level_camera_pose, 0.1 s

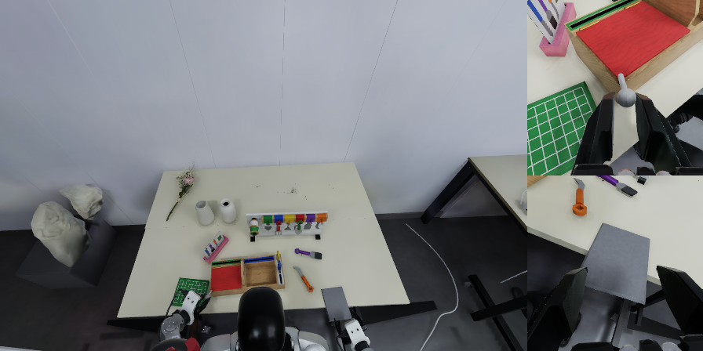R 272 1029 165, -23 45 86, 91 -21 35, 63. L -254 999 231, 47 55 69, 83 0 -56, 17. Camera 1076, -2 76 65, 100 3 0
R568757291477545586591479535063 L436750308547555569583500444017

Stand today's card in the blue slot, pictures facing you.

R568757292480548585590474535032 L437750308547556568583498444042
